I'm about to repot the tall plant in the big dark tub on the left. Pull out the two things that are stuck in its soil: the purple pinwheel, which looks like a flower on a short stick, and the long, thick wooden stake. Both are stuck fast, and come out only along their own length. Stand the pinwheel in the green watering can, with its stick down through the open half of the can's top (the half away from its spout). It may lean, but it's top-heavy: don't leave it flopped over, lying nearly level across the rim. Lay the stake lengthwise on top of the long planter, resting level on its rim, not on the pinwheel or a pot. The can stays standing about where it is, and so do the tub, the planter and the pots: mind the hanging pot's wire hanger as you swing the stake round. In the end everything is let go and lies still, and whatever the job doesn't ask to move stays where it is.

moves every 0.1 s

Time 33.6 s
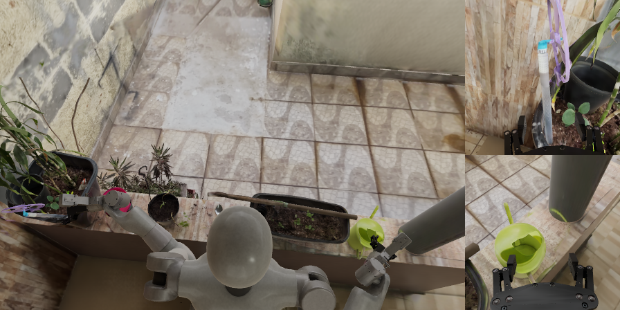C557 R666794330564557551563500422071e583774229 L334772359404527491484475596066e450792321

hold
hold
hold
L488507499500499500487
L477514499500498500487
L471516497500498500480
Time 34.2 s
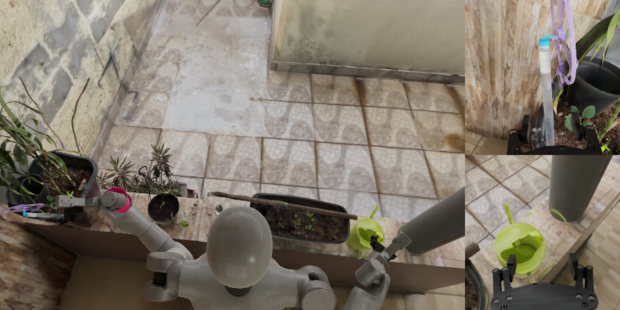C557 R666794330564557551563500422071e583774229 L328776359404527490483475595053e447791321

L471514497500499500487
L474511496500499500488
L477508496500499500494
L487504498500500500460e488499497
L496500499500500500460e494500496
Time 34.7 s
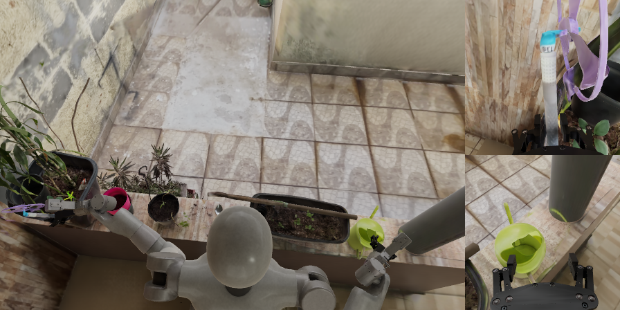C557 R666794330564557551563500422071e583774229 L318781358405528490482475595020e440790321

L499499500499500500474
L500499499499500500486
L500498499500500501486
L500498499500500501486
L499495498
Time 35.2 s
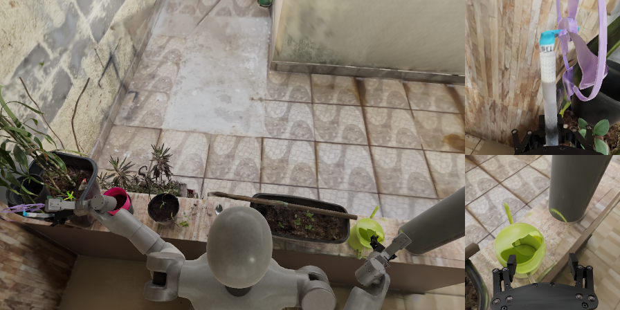C557 R666794330564557551563500422071e583774229 L318781358404528490483475595014e440790320

L498491497
L497487496
L496483495
L495478493
L494476492
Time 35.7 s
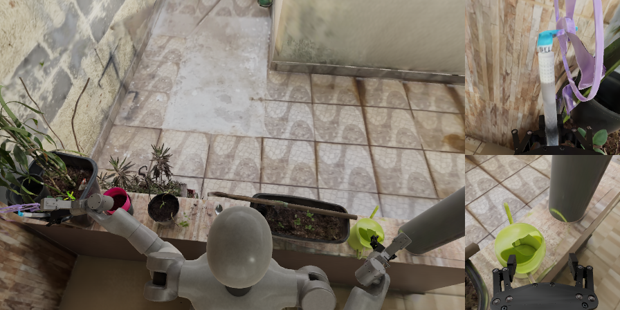C557 R666794330564557551563500422071e583774229 L316776356404527490483475595014e438790321

L496484495
L495482495
L494477494
L493473492
L496482495
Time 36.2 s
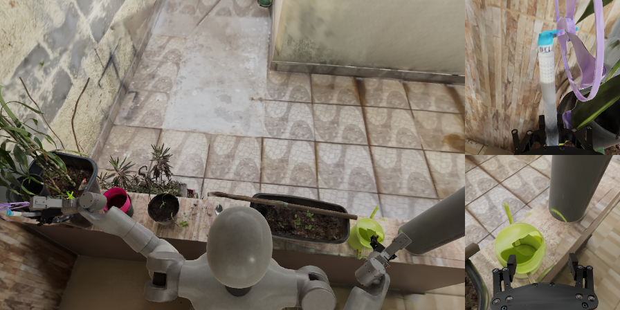C557 R666794330564557551563500422071e583774229 L314765353404527489482475595014e434788323

L498494498
hold
hold
L505487497
L510474492500501501490
L512465490500502502490
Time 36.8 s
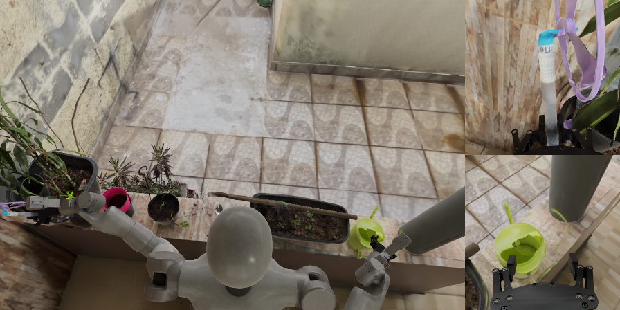C557 R666794330564557551563500422071e583774229 L316758351404527490483476596014e434787323

L508476493
L511477492500504505490
Re504495496 L517475490499508509490
Re504494496 L520474487498508510490
L513486491499505505490
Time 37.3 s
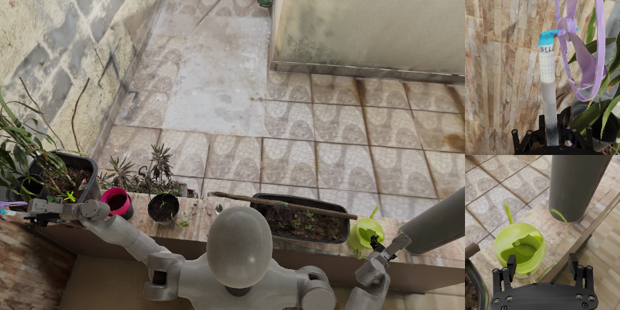C557 R666793330564557551563500422071e584773229 L323745346401516499495475597014e435791315

L514485495499506506490
L519478496498509509490
L518479494498509509490
L518480503499509509490
L521479512499510509490
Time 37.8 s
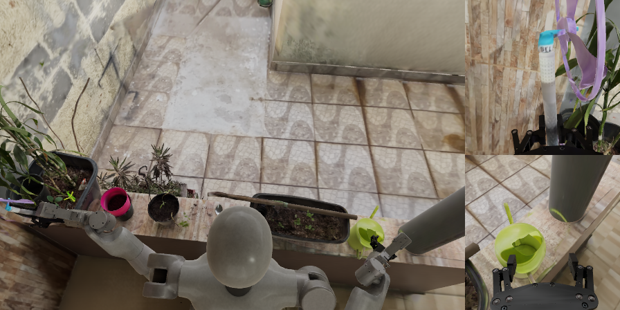C557 R666794330564557551563500422071e584773228 L332734345401501515514478596014e436794304

L519482514499510508490
L516484518499509507490
L516485525499510507490
L515486526500509506490
L514486525500508506490
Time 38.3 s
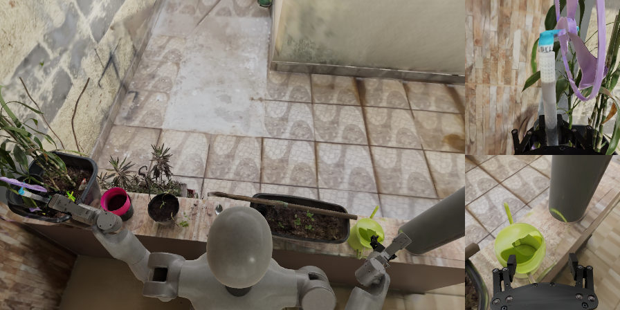C557 R666794330564557551563500422071e584773228 L340726356405489531532481593014e435795298

Re503496497 L516484529500510507490
Re503496497 L514486525500509506490
L514486525500509506490
L516484529500509507490
L514487526499508506490
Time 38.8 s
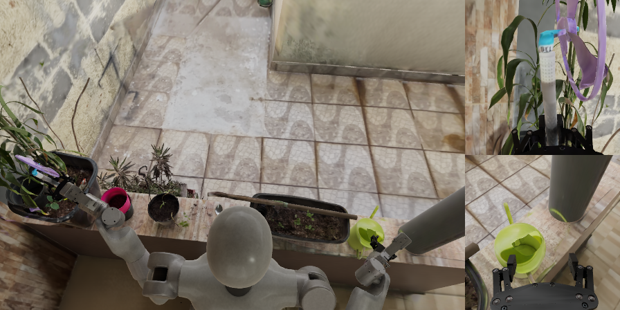C557 R666794330564557551563500422071e585772228 L348718369413478545548486586014e431794297

L514487526499509506490
L515485528500510507490
L514487525500508506490
L516488524500509505490
L520485527500511506490
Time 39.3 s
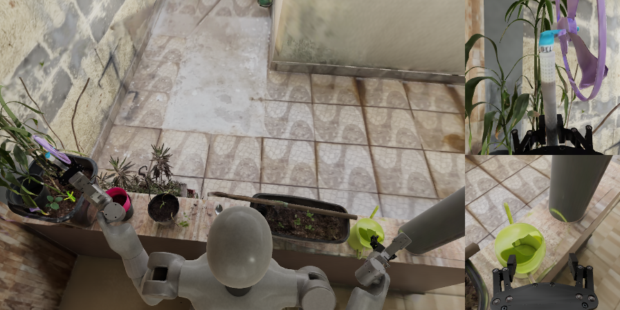C557 R666794330564557551563500422071e585772228 L356711382425469558563492577014e426792296

L517487523500509505490
L520488521500510504490
L525487522500512504490
L523487518500510504490
L525488516500511503490
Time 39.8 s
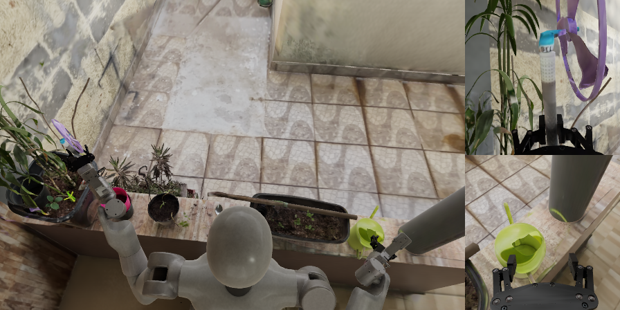C557 R666794330564557551563500422071e585772228 L367705393439465571577497564014e421790297

L530488517500513502490
L527489514500511502490
L528489512500511501490
L532490512500512501490
L529490510501511501490
